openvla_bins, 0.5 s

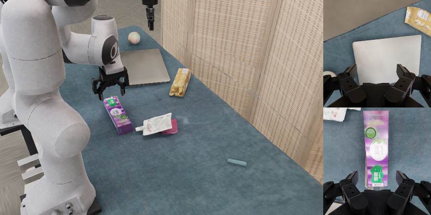R -195 -47 1301, 0 77 64, -91 27 -32, 76. L -52 -391 1605, 2 91 40, 10 40 -91, 80. Camera 890, 0 -77 -64

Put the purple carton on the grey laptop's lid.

128 128 128 128 128 128 228 136 125 140 125 120 121 240
